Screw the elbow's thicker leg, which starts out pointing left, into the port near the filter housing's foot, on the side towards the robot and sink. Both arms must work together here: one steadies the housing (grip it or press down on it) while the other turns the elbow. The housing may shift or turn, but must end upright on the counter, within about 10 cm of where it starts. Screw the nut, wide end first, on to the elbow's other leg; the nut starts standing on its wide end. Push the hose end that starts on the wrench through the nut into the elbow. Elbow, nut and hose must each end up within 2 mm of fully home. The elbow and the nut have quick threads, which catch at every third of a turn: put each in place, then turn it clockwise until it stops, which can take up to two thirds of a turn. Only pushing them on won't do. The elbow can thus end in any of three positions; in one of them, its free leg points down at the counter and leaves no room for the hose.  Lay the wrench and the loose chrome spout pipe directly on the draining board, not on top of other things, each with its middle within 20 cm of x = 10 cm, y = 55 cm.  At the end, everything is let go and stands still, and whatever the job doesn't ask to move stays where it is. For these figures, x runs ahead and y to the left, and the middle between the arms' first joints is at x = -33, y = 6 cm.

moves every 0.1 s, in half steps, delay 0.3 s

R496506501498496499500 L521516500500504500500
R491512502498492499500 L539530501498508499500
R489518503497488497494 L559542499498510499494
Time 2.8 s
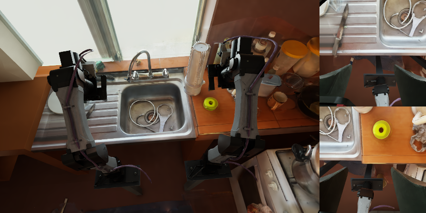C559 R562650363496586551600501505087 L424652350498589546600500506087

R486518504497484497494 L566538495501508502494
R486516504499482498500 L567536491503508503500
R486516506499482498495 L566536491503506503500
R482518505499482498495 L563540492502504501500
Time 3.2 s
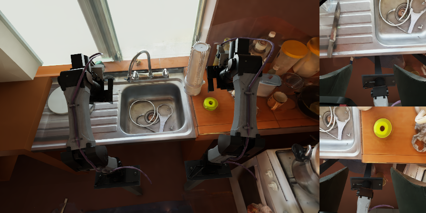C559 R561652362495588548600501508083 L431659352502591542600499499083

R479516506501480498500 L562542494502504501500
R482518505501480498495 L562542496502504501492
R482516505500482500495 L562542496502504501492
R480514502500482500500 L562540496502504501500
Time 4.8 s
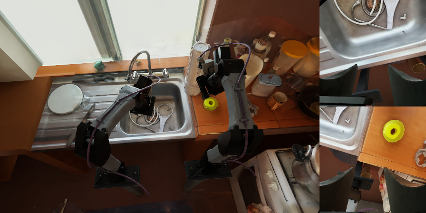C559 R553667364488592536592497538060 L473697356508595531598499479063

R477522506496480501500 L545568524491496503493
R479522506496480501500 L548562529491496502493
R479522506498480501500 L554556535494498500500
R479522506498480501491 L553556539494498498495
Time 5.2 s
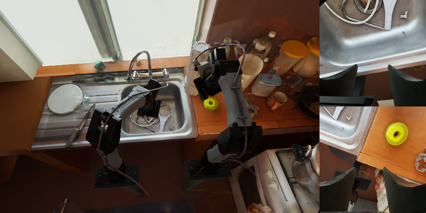C559 R551670364486594533589497546055 L479711358504597522598500480061

R477520506498480501491 L552560537495498496495
R477522506498482501495 L551562532495498496500
R477522506498482501500 L546566528492500498500
R477522506496480501500 L544568526490500497500
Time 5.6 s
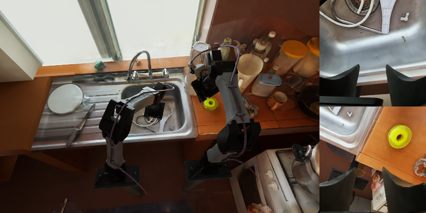C559 R549674365485595529585497553049 L485723361501599515598502480053

R479522506496480501500 L540568527492500498500
R479522506496482501491 L534570525493498496500
R480520504498482501491 L531564522493498496500
R482516505498484501495 L527556521493500496500
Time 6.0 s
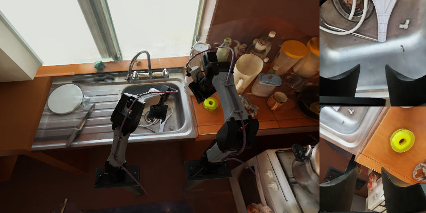C559 R547677365484596525580497560047 L489736364499600508598502481052

R484514506499486502500 L523546520495500496500
R486512506499488504500 L519532518
R484512504499488504495 L519524518499498496500
R482514503497488503495 L517520520
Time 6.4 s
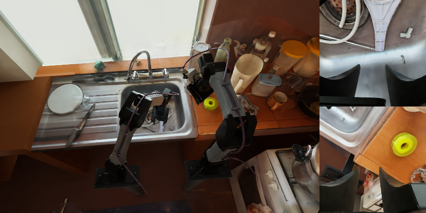C559 R545680365484596522576498565039 L491748365498600502598502481052

R482514503497488503500 L517520520
R482514505497488503500 L514520515499500496500
R484512504499488504500 L516520515
R484510504499490504500 L516516515
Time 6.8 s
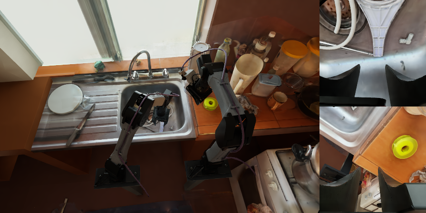C559 R544682366484597520573498568034 L492753366498600500598502481052

R482512503499488504500 L514508515
R482514505497488503500 L514504515
R484512504499490504500 L514500517
R487506502499492504500 L514500517
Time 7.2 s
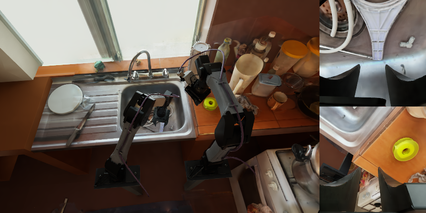C559 R543684366484597518570499571034 L493756366498600498598502481052

R487502502501494504500 L514500515
R487500502501496504500 L510502509
R489500501501496504500 L505502506
R489500501
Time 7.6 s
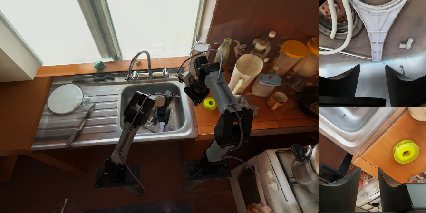C559 R543685366484597517568499573034 L493756367499600499598501481052

R491500502
R493500502
R496500501
hold
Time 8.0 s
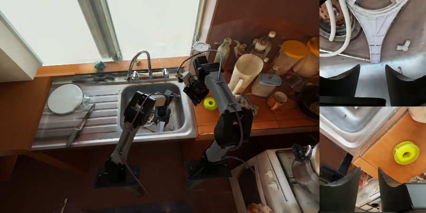C559 R542685366483597517567499574034 L494756368500600499598500481052

hold
hold
hold
L502506499
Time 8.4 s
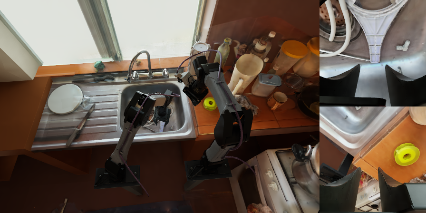C559 R541685366481597517567500574034 L494756368500600500598500481052

L504510499
L505514497
L503516497
L503518497
L505516497
L505518497
L507516498
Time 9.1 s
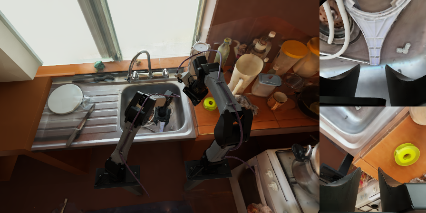C559 R541685366481597516567500574034 L495758369500600500598500481052

L507514498
L507514498
L507516496
L507516496
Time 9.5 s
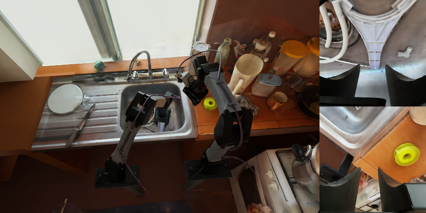C559 R541686366481597516567500574034 L495761369500600499598500481052

L506516495
L506518495
L505516497
L506516495
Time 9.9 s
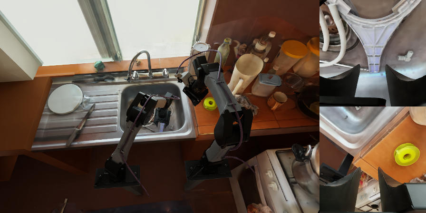C559 R541686366481597516567500574034 L495763369500600500598500481052

L506516495
L506512495
L504510495
L506512495
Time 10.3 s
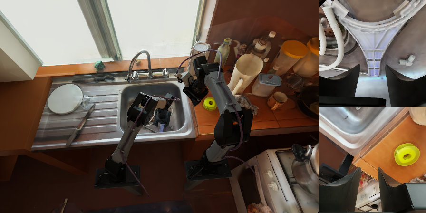C559 R541686366481597516567500574034 L495766369500600500598500481052

L506514495
L504516495
L502518492
L500500500500500500500
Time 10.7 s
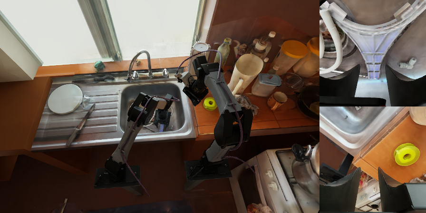C559 R541686366481597516567500574034 L495768369500600500598500481052

L500500500
hold
hold
hold
hold
